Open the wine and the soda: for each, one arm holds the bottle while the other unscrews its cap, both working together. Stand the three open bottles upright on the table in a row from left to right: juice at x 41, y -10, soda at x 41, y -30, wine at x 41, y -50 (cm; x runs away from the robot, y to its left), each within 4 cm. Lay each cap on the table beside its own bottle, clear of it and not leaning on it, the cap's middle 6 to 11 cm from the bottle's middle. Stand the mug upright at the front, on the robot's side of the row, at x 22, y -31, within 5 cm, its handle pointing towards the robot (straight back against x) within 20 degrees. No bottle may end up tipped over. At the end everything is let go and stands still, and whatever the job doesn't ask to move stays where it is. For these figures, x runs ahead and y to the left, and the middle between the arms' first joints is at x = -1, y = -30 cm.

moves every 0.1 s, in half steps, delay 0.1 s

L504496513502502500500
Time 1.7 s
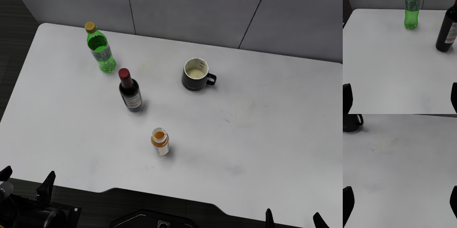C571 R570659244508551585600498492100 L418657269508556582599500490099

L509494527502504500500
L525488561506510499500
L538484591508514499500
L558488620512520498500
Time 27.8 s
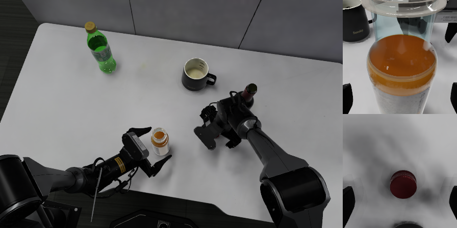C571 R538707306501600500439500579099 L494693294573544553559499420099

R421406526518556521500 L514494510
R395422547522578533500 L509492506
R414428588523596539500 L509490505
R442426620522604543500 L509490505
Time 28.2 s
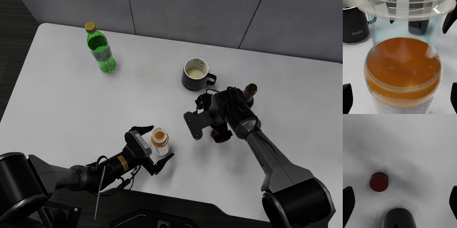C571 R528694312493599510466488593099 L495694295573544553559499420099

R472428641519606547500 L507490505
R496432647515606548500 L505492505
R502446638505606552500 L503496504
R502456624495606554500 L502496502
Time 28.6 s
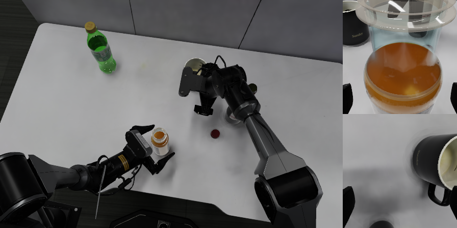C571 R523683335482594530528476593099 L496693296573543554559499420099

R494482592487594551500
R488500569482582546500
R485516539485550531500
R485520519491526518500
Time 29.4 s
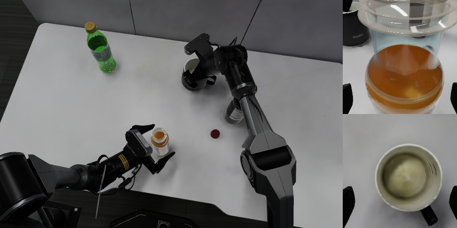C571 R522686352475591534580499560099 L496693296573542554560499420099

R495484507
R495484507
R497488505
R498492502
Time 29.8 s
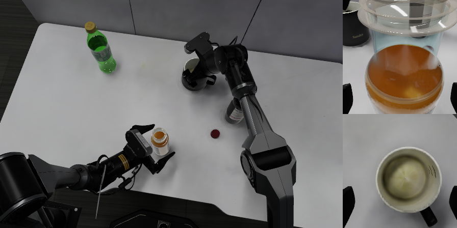C571 R522685353474590535580500560099 L496693296573542554560499420099

R498494502
R500494502
R500496500
R500496500
hold
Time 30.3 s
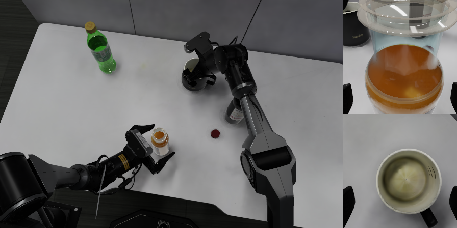C571 R522685353474590536580500560099 L496693296573542554560499420099

hold
hold
hold
hold
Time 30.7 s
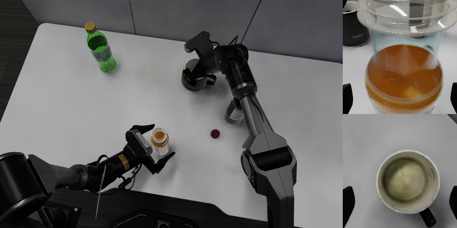C571 R522684353474590536580500560099 L496693296573542554560499420099

hold
hold
hold
R499506504 L500500500500500500460
R499514506 L500500500500500500460
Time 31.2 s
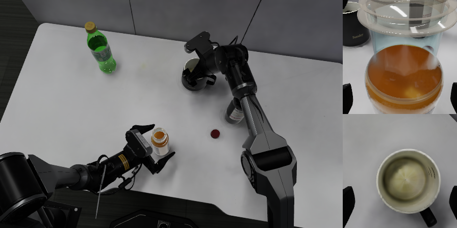C571 R522685353474590535580500560099 L496693296573542554560499420091

R498532513 L500500500500500500460
R497550519 L500500500500500500460
R498564521 L500500500500500500460
R498566523 L500500500500500500460
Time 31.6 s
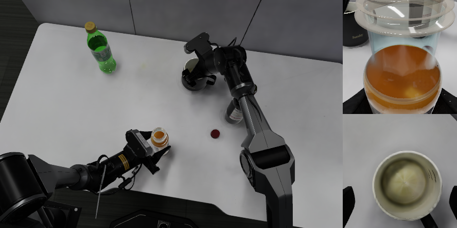C571 R522689354474590536581500559099 L496693296573542554559500420053

R497552519 L505478503503500495460
R497538517 L512456508506500489490
R498524513 L503426530510494486490
R497514509 L495396552513486483490
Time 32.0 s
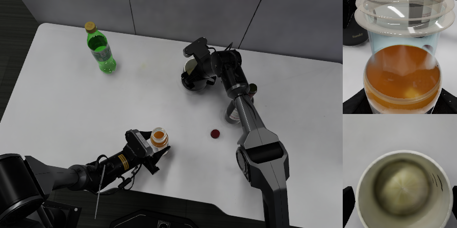C571 R521697357474590535581501559099 L495691296573543554559500420053

R499510506 L466412593513472483490
R499506504 L441440624510462488490
R499506504 L415466641506456491490
R499506504 L403474639507454493490
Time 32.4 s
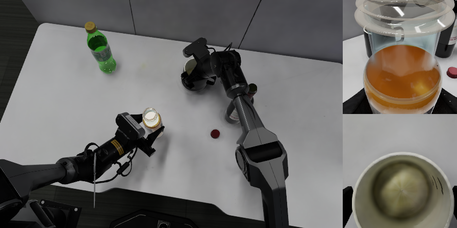C571 R521698357474590535581500559099 L488682311565538566571500430053

R498506502 L393476631507454493490
R500506502 L388478624507456493490
R500504500 L395484606507462493490
L404490590507466493490
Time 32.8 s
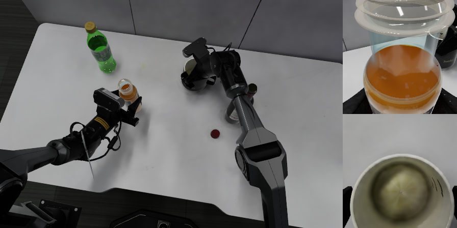C571 R521698358474590536580500560099 L467682334543537582589501454053

L439504560507478495490
L472516537507488495490
L496510521509496494490
L503500516511498492490
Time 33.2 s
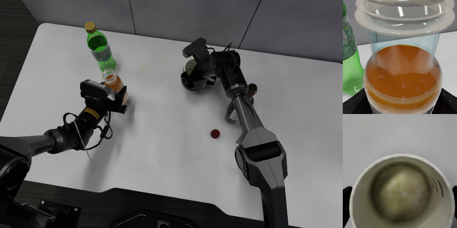C571 R521698358474590536580500560099 L458687340535540585592501462053

L504492511511498492490
L504490509509498494490
L501498504503498495490
L498506500500498498490
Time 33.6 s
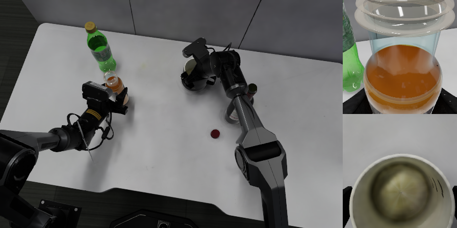C571 R521698358474590536580500560099 L458690340535540585593501462053

L498510498498498498490
L497514494494498499490
L498506498
L498504498
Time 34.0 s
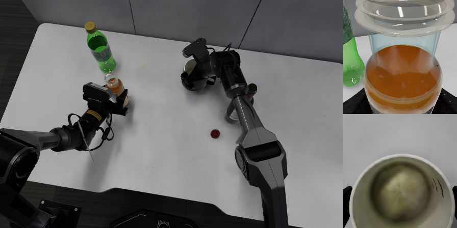C571 R521698358474590536580500560099 L458692340534542584593500462053

L498504498
hold
hold
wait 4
R500500500500500498460 L498502498500500500540
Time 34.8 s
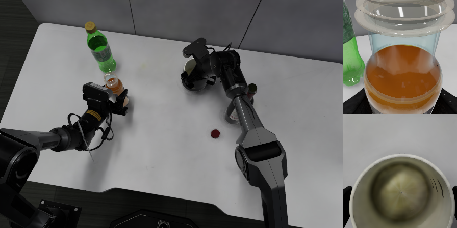C571 R521698358474590536580500560099 L458693340534542584593500463053

R500500500500500498460 L500502498500500500540
R500502500498500500460 L500502498500500500540
R502502500500500500460 L500502498500500500520
R502502500500500500460 L500502500500500500505
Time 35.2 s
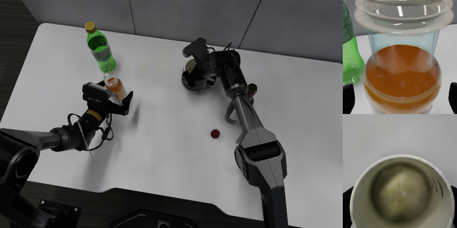C571 R521698358474590535580500560088 L458693340534542584593500463097

hold
hold
hold
hold
hold
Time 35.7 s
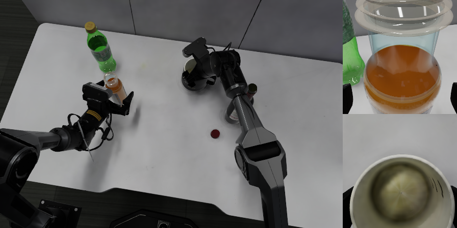C571 R521698358474590535580500560088 L458692340534542584593500463099

R499480506504502501490 L497498494
R496458513511502502490 L496494491
R493428518515504503490 L490486477
R489396520519506505490 L486476466
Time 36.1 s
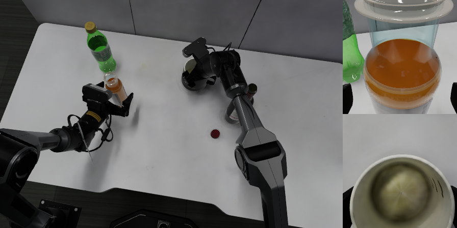C571 R521698358474590536580500560088 L457693339534543584593500463099

R471388483511522502490 L476466447
R454390445502538500490 L472462432
R438416403494552499490 L444464425500496502500
R430436382492560501490 L418470425498492502500
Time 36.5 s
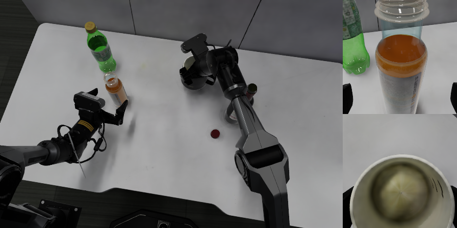C571 R519688352480591537588499548088 L453688330534542584593500463099

R441458372492566503490 L395486478497486505500
R453470374495570505490 L388500530497484507500
R466478380501574506490 L406500578503496504500
R475484383503578508490 L425492605508508501500
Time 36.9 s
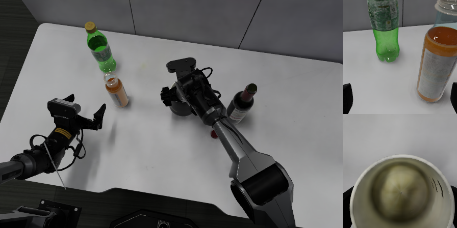C571 R509687328496595531599500513088 L435686328525543587596501472099

R479488384509578506490 L461484615513530496500
R483490383511578506490 L488476616517548493500
R479492384517576503490 L520476602517552493500
R477494382518574501490 L542478588515550493500
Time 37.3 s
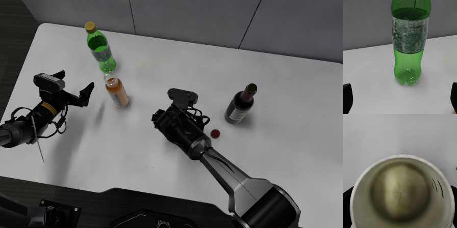C571 R507689306510595529595499470088 L428684347539536585591500458099

R475498393522568498490 L541488562509532496500
R479504402521562494490 L534498541506518497500
R486512442519544495490 L522502520502508500500
R495520472513528494490 L514500512
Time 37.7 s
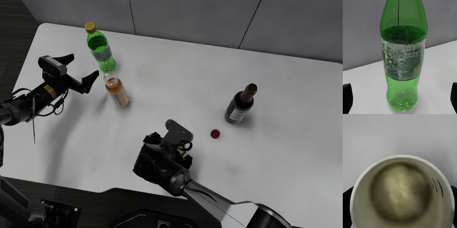C571 R502692287523592531578501438088 L433683357554531579583499444099

R501520496509512492490 L507496507
R505514505507506493490 L505494505
R503506506505502495490 L505496503
R499504506 L505496503
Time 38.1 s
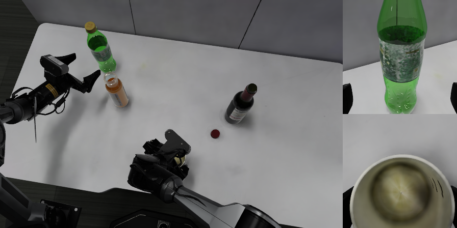C571 R502698284529591530572500431088 L434684358554531578582499443099

R499504504504498497490 L505496503
R499506504 L502498502
R499504504
R499504504
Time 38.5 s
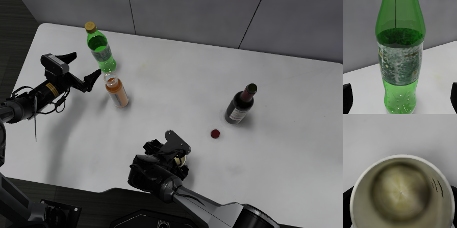C571 R502698284529591530572500431088 L434683358555530578582500442099

R499504504
R499504504
R501504504
hold
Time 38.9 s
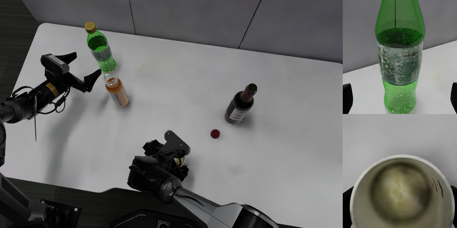C571 R502698284529590532573500431088 L434683358555530578582500442099

hold
hold
hold
R500502500498502498514 L506502509
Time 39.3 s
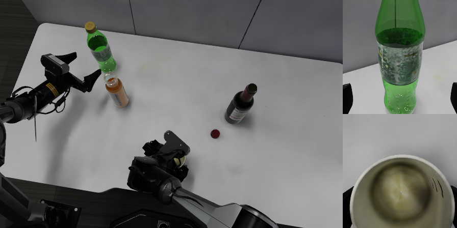C571 R502698284530590532573500432088 L434683358555530578582500442099

R500502500498502498512 L511504516
R500502502500500500510 L524512534
R500494502 L535518549
R498484500 L539522560
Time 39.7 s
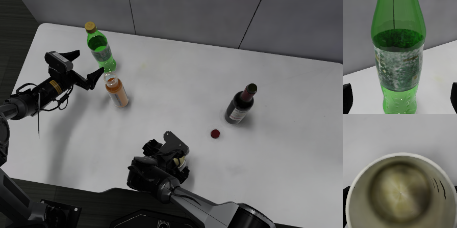C571 R502700284530590532573500432099 L438685363556531577581501441099

R498480498 L539522562
R495464495503498506500 L531518551
R490450492503498508500 L523514541
R489436486504496509500 L515508526
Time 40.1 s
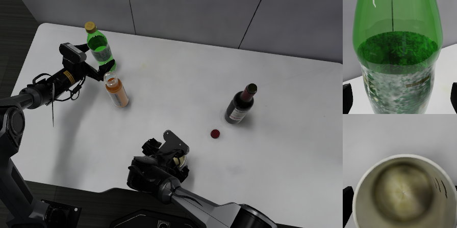C571 R501698284528590533573502432099 L444688371556531577581501441099

R489430482504494511500 L507504517
R493420481503496518500 L501502508
R499416484502498524500 L499500504
R535414512501516540500
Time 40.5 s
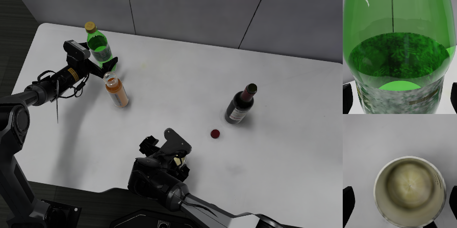C571 R499686284520591538573512433099 L446689373555531577581501441099

R566414539498532555500
R585398558501544561500
R586382560505546560500
R583368546510542557500
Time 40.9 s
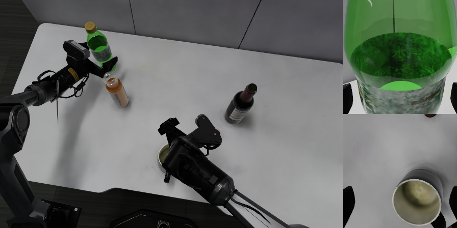C571 R511671291501593537552531420099 L445689373555531578582500442099

R582360540514540556500
R571368536517534552500
R562382532518530546500
R542414521516520534500
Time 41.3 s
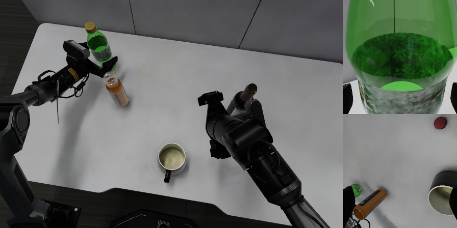C571 R528648299484587547515549414099 L445689373555531578582500442099

R527436514513512526500
R507460507509504517500
R498474502506500509500
R492482499505498505500
